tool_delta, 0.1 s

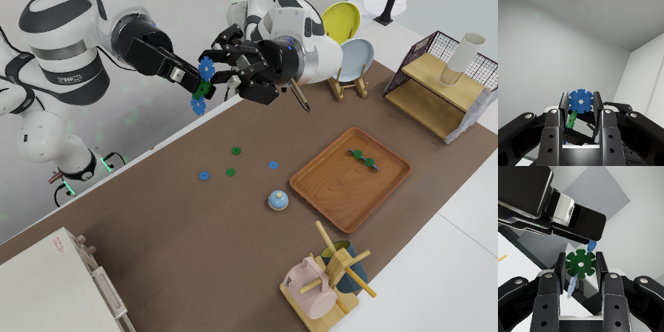R -72 322 349, 69 -6 -72, -51 -74 -43, 32. L -50 296 361, -64 -45 -62, -49 -38 78, 32. Camera 957, 0 83 55, 100 1 0

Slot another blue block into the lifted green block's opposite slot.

R500500500500500500468 L497498500500500500469
